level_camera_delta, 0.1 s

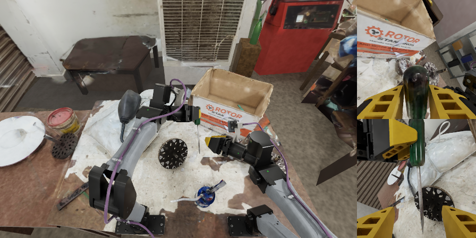R 119 580 364, -79 19 59, 55 66 52, 51. L 65 543 461, 84 43 32, 54 -66 -53, 24. Camera 840, -1 78 63, 100 1 0

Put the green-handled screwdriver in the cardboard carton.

R499498500501500500501 L500497500501500500476
